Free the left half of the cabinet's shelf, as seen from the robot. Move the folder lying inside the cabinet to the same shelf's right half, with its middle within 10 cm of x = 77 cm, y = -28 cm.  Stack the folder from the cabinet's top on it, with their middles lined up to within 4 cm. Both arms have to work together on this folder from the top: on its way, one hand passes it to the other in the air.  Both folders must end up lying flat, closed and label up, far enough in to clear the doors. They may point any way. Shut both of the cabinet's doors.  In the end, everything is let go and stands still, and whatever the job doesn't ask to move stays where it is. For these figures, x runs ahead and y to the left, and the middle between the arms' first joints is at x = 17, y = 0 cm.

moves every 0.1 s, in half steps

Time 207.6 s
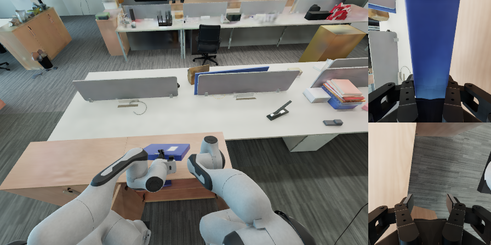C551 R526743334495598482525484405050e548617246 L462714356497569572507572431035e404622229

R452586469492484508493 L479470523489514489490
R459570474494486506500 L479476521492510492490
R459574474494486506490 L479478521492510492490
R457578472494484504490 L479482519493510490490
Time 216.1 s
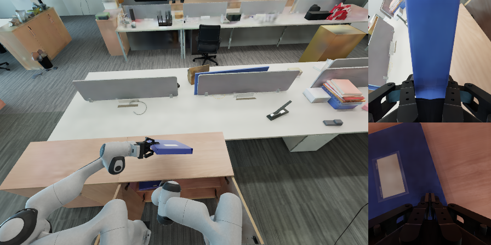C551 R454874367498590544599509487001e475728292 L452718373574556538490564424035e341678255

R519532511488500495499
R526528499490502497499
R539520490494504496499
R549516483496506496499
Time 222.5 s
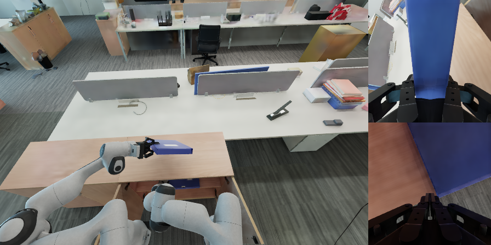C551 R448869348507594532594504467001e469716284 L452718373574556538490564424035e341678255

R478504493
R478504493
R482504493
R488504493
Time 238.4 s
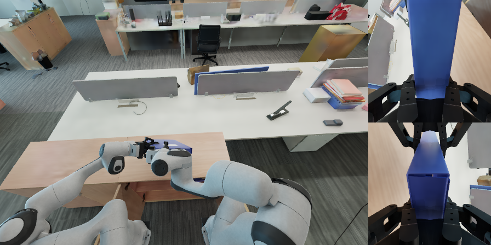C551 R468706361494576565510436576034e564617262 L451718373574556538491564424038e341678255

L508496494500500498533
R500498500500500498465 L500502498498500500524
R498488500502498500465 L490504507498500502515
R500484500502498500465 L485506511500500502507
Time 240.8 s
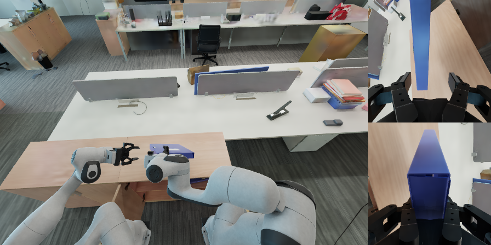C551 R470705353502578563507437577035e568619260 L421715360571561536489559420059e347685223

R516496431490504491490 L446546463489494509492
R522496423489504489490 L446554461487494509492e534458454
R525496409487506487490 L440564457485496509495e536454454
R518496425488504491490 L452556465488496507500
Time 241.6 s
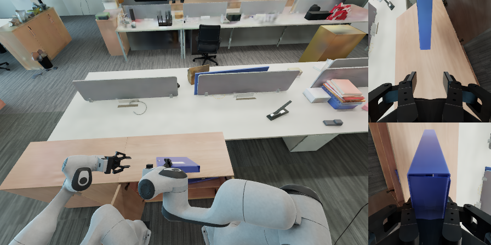C551 R477704329515582554503445583035e578622257 L405728349567567532488552415042e355682210

R518504427488504491490 L444560469487494511494
R522510423487504489490 L442564467487494511494
R527514409485506487490 L436572463485496513500
R520512429488504491490 L446560469487496511500
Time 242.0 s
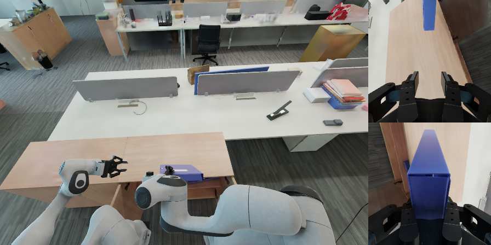C551 R481705318522584549502449586035e581623257 L398735345565570529488548413036e358681207

R518522429488502491490 L446562467487494513493
R520532427488504491490 L444564467487494513493
R524542417487506489490e500500494 L438570461485494515500
R517534435490506491490 L450558467487496513500
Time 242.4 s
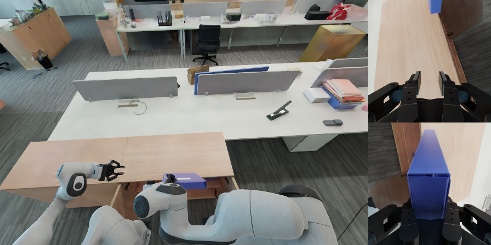C551 R485709308527585544499454589035e582624257 L391743341563573527488544411029e359680206

R517546445492506494490 L448558465487496513494
R519562453494508494490 L446558465487496513494
R523578451494508492490 L440566461487494513500
R516564461496508494490 L450554467489494511500
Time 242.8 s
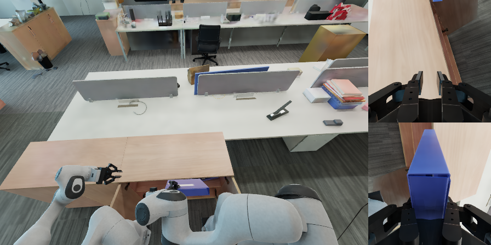C551 R489716302532585542497457590035e581624257 L386750337560576525487540409023e361678205

R508574470498508496490 L450554463489494511495
R501584480498508498490 L450554461487494511495
R499600482498508498490 L446560457485496513500
R497584486500508498490 L454548466487496511500
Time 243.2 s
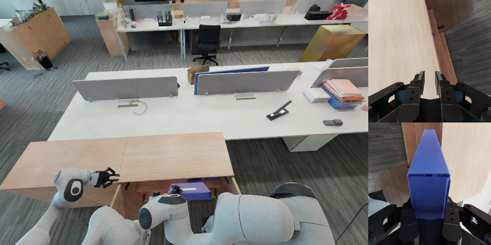C551 R492726299535584541496458591035e578622258 L380756333559578523488537408018e361677204

R496586496502508498490 L452548465489496511494
R494590506506506498490 L452550463489496513494
R493600514510506499490 L446556459487494513500
R495582516508506498490 L456544464489494511500
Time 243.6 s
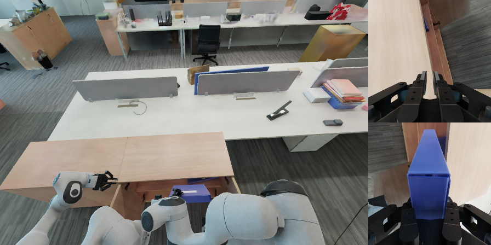C551 R493737299537583542496456590035e569619259 L376762329557580521488533406012e362677204

R497586520510506497490 L456544464489494511495
R495590526512506497490 L454544462489496511495
R494600530514506497490 L450550459487496513500
R497584522510506497490 L458540466489496511500e505464510
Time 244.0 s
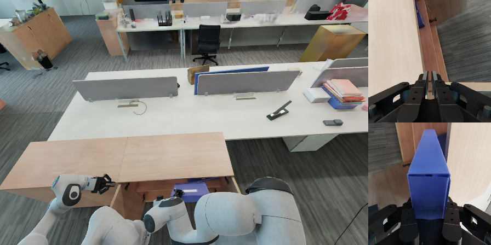C551 R494748302539579546495451587035e557616260 L371768326555581519488530405007e362676204

R501590522508506496490 L458540466489496511496
R503594524510506499490 L456542466487496513500
R502604530514506499490 L452548461487494513500
R503588520510506499490 L460538470489496513500
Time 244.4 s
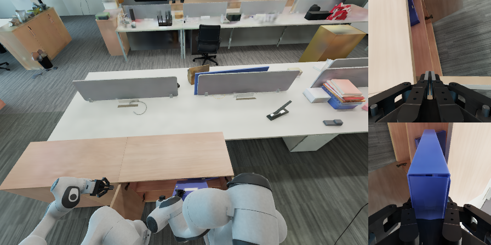C551 R496758306541575551494446584035e542615264 L368773321554583516489526404003e362675204

R505592520508506498490 L459538472489496511500
R503596524510506499490 L459538474489494513500
R502604532512506501490 L456542470489494513490
R503590524508506500490 L459536476491494514497
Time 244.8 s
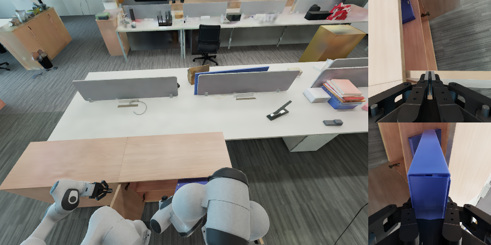C551 R498767310541571557493440580035e527618269 L365777317552584514490523403002e363675204

R507598526508508500490 L459534478491494514498
R510602533510508501490 L459536478491494514499
R514610539512506503490 L457538474489494513499
R515594529506508502490 L461532480491496514499
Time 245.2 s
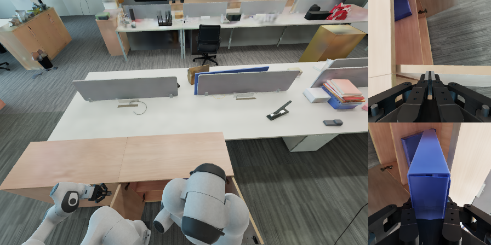C551 R500777315541566563492434575035e512623275 L362782314551585513491520402001e362675204

R518600529506508502490 L461530480491496514499
R520604533508508502490 L461532478491496514499
R522610541510506503490 L459534474489494513499
R520596529508506502490 L463528480491494514499
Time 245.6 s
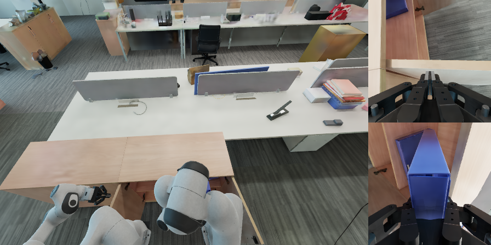C551 R501787321540563567492430571035e500632280 L360786311550586511492517402001e362675204

R526600531508506502490 L463526480491494514499
R528602536510506503490 L463526478491494514499
R532606544514506503490 L461530476489492515499
R530590534512506503490 L465524480491492514499
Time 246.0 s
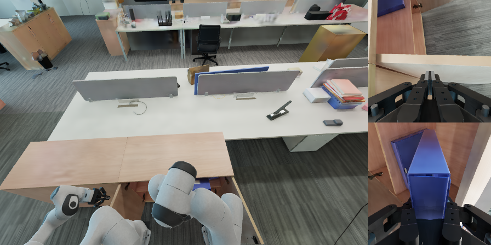C551 R504797327539560570493426567035e489642285 L359789308549587509492515401001e362675205

R534592538514504501490e428608540 L467524480489492513499
R536594542516504503490e430614540 L469524480489492513499
R540600548516504503490 L469526478487490513499
R538588538512506503490 L469520482489490513499
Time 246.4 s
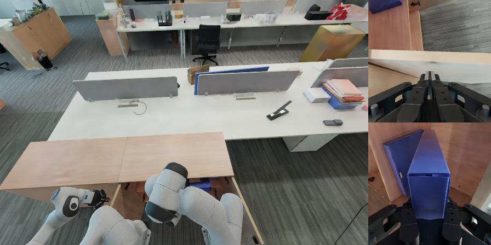C551 R506806333538554575493421561035e481654288 L358792306548587508493512401001e361675205

R544590542512506503490 L469518482489490513499
R546592546514504503490 L469518480489490515499
R549598555518504503490 L469520478487490515499
R546584540514504503490 L471516482489490513499
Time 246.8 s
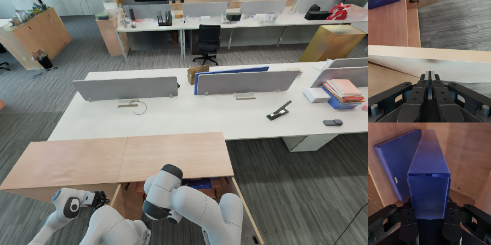C551 R508814340537549579494417555035e475666291 L357795303547588506495510401001e361675205

R550588543514504503490 L473514483489490513499
R554590545514504503490 L473514485489490513499
R557594553518502505490 L473514483489488513499
R554582541514504505490 L473512485491490514499
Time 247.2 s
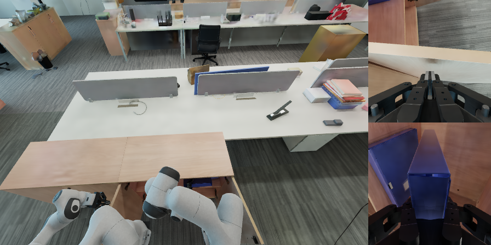C551 R512823347535543583494412548035e472678294 L357797302547588505496508400001e361675205

R558586543514504503490 L475510485491490514499
R560590543516504503490 L477508485491490514499
R563596551518502505490 L479508485489490513499
R558582539514502505490 L481506487491490514499
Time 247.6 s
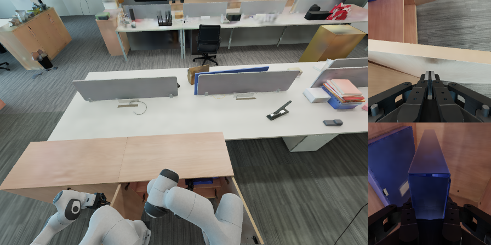C551 R515831354534537587495409541035e471691296 L357798300546589504498506400001e361675205

R562588539514502505490 L483504489491492514499
R564592541516502505490 L483504489491492512499
R564594545516502505490 L485502489491492512499
R560586535514502503490e530612534 L485502489491492512499
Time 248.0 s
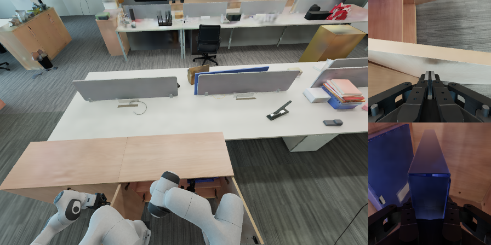C551 R519839361532530590496406533035e472704297 L358799300546589504499504400001e361675206

R561584529510502503490e536602536 L483500489493492514499
R557578523508504504490 L483500489493492514499
R553574515506506504490 L482498491493492514499
R548566509504504504490 L484498491493492512499
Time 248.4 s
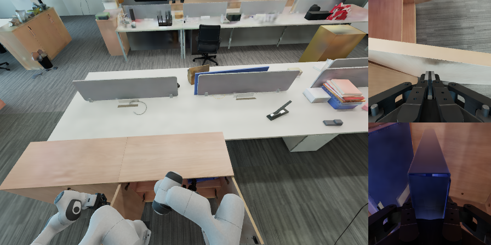C551 R522846367532526591497404529035e475714301 L358800299545589503500504400001e361674206

R544560504504504504490 L484498491493494512499
R544554500e533554528 L482498491493494512499
R544548498e534548532 L484498491495494510499
R546546496 L488498491496496508499
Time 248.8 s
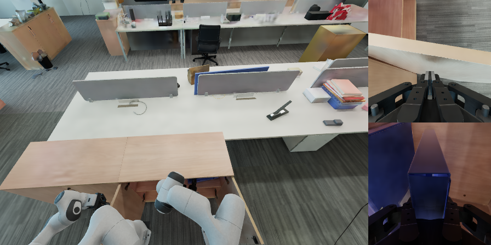C551 R522849369531525592497404527035e477718302 L356800299543590503502502400001e361673207

R548546495502506502490 L494498494496498504499
R546546494502506502490 L498500496
R543542490e533540528
R539538484e529534526
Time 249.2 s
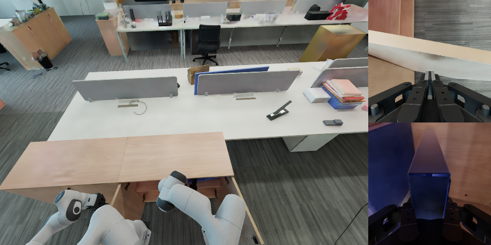C551 R524852371531523592498403525035e479721305 L355799298540592501503500400001e361669208

R539534482 L502502504
R541530482498506500490
R539528482498506500490 L502502504
R537528482 L502500504
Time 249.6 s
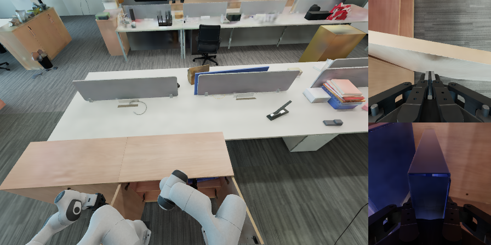C551 R525853370531523592498403525035e481722307 L356799298540591501503500400001e361669208

R533526482 L500500504
R525518487 L500500504
R512510495 L500500504
L500500504
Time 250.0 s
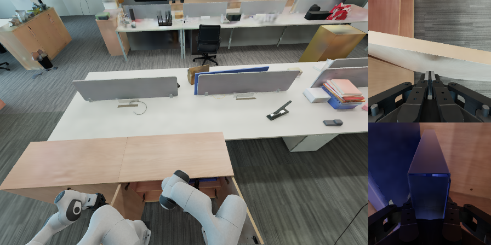C551 R529856368533524591498403526035e482725308 L356799298540591501503500400001e361670208

R494496504
R492494504
R496494502
R498494500
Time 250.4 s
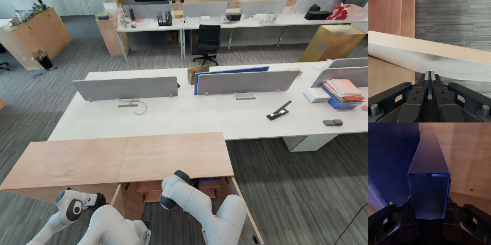C551 R529857369533524591499403525035e483725308 L356800298541591502503501400001e361670208

R500494498
R500494498
R500494498
R500494498
R500494498
R500494498
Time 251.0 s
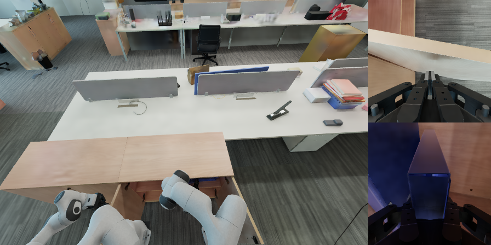C551 R529856369533524591499403525035e482724308 L355800298541591502504501400001e361670208

hold
hold
hold
hold
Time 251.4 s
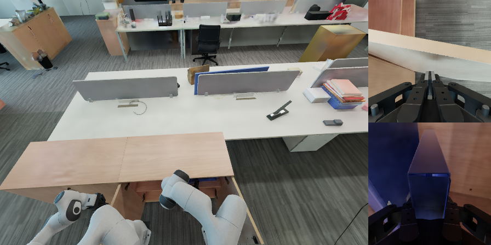C551 R529856368533524591499403526035e482724308 L355800298541591502504501400001e361671208

hold
hold
hold
hold
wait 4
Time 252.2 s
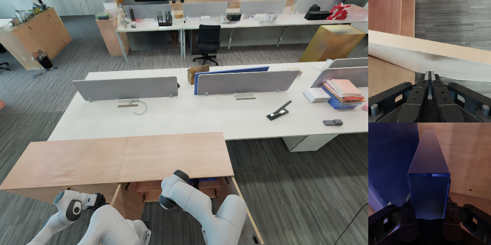C551 R528856368533524591499403526035e482724308 L356800298541591502503501400001e361671208

R502504500498500500520
R502504500498500500520
R502504500498500500520
R502504500498500500515
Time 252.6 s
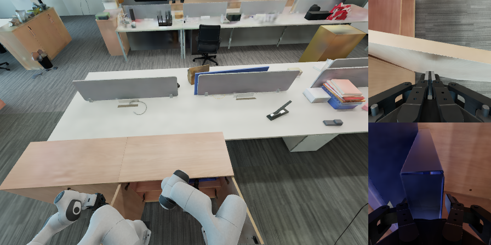C551 R528856368533524591498403526052e482724308 L355799298541591502503501400001e361671208

R502502500498500500505
R502504502
R500504502
R500502502
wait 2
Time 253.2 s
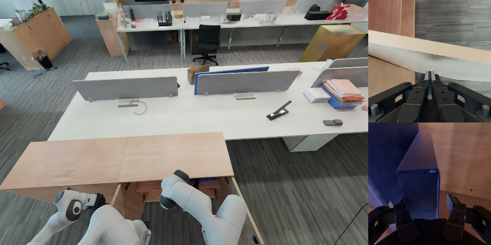C551 R528856368533524591498404526055e482724308 L356799298541591502503501400001e361671208

hold
hold
R498514496496500504530
R499526490492500508530
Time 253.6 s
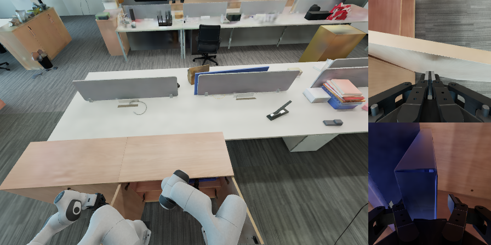C551 R529856368533525591499404527058e482724308 L356799298541591502503501400001e361671208

R499536486489502511527
R499542484487504513518
R501546484487504513509e526508531
R503548484487504513500e532510536
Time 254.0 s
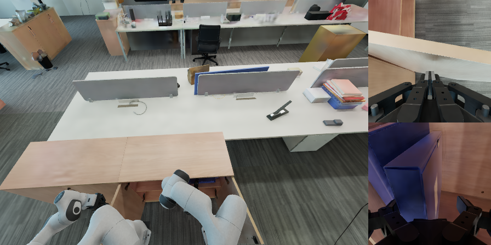C551 R527861366530534589504406534085e483724309 L356799298541591502503501400001e361670208

R505552482487506513500
R503554480487508515500
R501556480487506515500
R497556480487506515500
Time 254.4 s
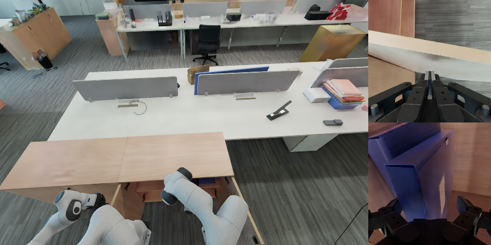C551 R528867364529542586510409541085e486724312 L356799298541591502503501400001e361670208

R490544459491504512500e525516519
R483530439496506508500e515510513
R481494413496514508500
R479458397496520508500
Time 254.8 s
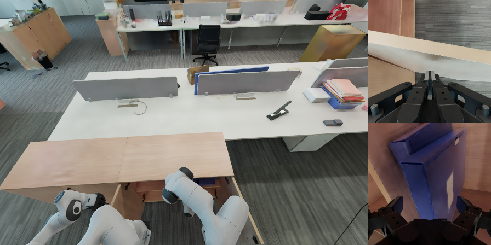C551 R526871355530548582516413546085e487723314 L356799298541591502503501400001e361670208

R497410402493534510500
R511370414493544512500
R529342435493552512488
R545330446491558514488
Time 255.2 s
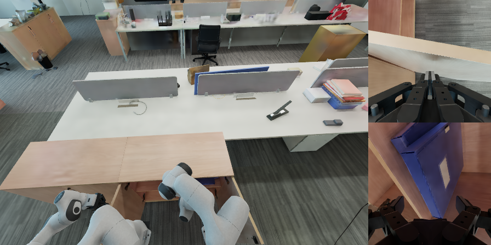C551 R526861343538553576526415546082e484712316 L356799298541591502503501400001e361670208

R540368464491544510482
R546370462493544510491
R552368457493548510492
R561360447495552510492
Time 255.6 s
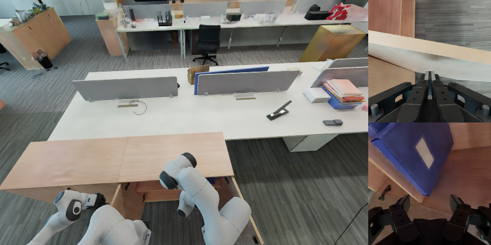C551 R534841338552559562542419541063e490688323 L356799298541591502503501400001e361670208

R563350445495554512491
R569344450497556512485
R573342454497558512491
R578344460499558512485
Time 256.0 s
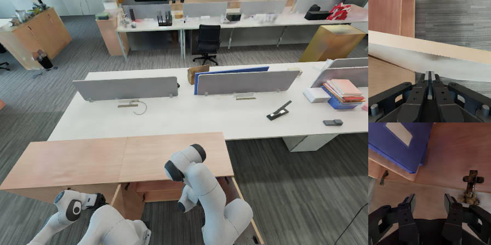C551 R544821331563563545556423530045e501667324 L356799298541591502503501400001e361670208

R586348466499558512491
R589356475499558512485
R593364481499558512491
R595374489499558512485
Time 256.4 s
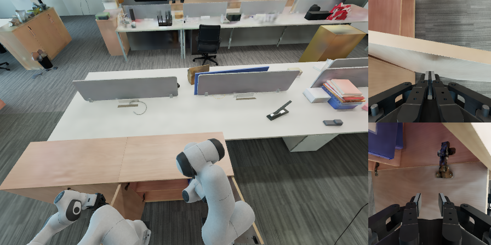C551 R557803327569567527567427511028e517645320 L356799298541591502503501400001e361670208

R595382493499556512491
R596394495499556512485
R596402497499556512492
R594416499499552514485
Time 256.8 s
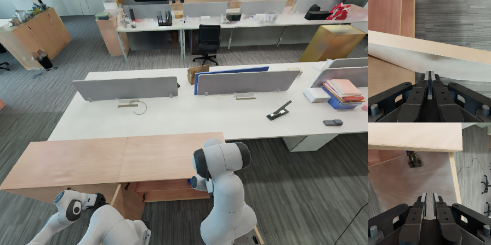C551 R570791327570570509571430493011e533632311 L356799298541591502503501400001e361670208

R590426501501548514492
R570442500501538512494
R570452496499538512500
R575458492499542514500
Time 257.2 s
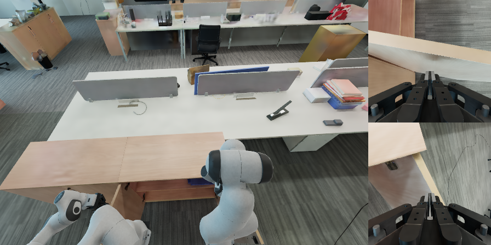C551 R584782328566575494572435473003e545624300 L356799298541591502503501400001e361670208

R562468493497534512500
R572474494499538512490
R582478496499540514497
R566484499499532512497
